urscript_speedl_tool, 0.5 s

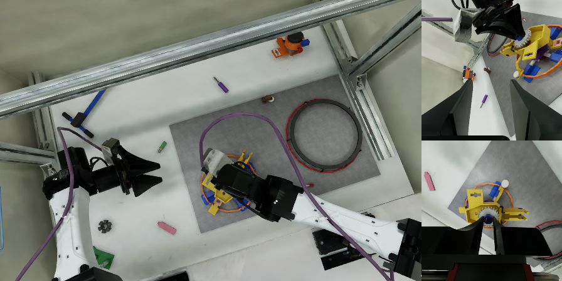R 56 828 42, -44 86 27, 53 0 85, 22. L -144 746 60, 87 32 37, -4 80 -61, 50. Camera 956, 0 98 19, 100 0 0

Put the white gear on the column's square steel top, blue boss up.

speedl(in_tool([-0.002, 0.000, 0.003, 0.00, -0.01, 0.00]), a=5) # right
rq_move(255) # right
speedl(in_tool([0.000, 0.000, 0.000, 0.00, 0.00, 0.00]), a=5) # left
rq_move(108) # left
